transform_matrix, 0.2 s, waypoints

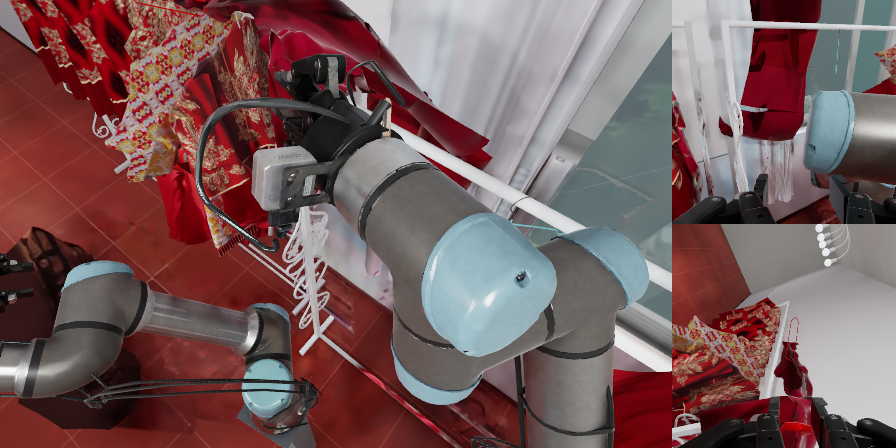R 167 220 2056, 52 82 -23, 37 2 93, 29. L -91 705 1598, 70 -60 -38, -65 -76 0, 54. Camera -127 -2 2360, 48 26 -83, 48 -88 0
right matrix: -0.769 0.370 0.521 0.167 0.568 0.023 0.823 0.220 0.292 0.929 -0.228 2.056; gripper: 0.029
left matrix: 0.286 -0.651 0.703 -0.091 -0.242 -0.759 -0.604 0.705 0.927 0.003 -0.375 1.598; gripper: 0.054

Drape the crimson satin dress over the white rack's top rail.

right matrix: -0.775 0.364 0.517 0.164 0.561 0.019 0.828 0.222 0.291 0.931 -0.219 2.056; gripper: 0.000
left matrix: 0.285 -0.651 0.703 -0.091 -0.241 -0.759 -0.605 0.705 0.928 0.003 -0.374 1.598
